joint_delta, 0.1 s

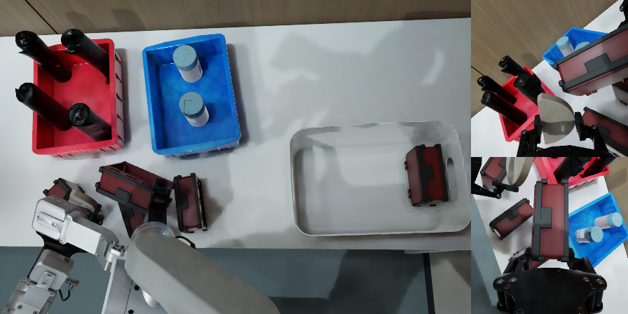R joints 102 23 -111 -86 72 48 2, 547 -2 215, 49 26 -83, 86 -29 41, 46. L joints -28 41 53 -109 -34 32 31, 539 134 187, 92 -18 -34, -33 -84 -44, 45. Camera 459 -194 861, 25 10 -96, 4 -100 -9

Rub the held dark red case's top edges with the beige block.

R499501498493494499492454 L507504494505491477493495
